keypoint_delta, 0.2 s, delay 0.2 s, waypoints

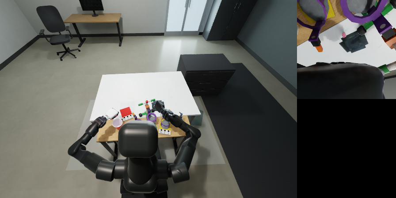R 104 920 651, 15 86 48, -91 -7 41, 0, tips -52 101 162, -55 120 172, -50 91 113, -69 94 108, -86 95 101. L -314 997 593, -3 96 27, 65 -19 74, 13, tips -5 121 150, -4 160 159, 16 107 102, 27 112 103, 43 113 105. Camera 1141, 0 78 63, 100 0 0

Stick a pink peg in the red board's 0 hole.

R463481524491509483492509484i500500500 L505503540511509469528504481t500500500
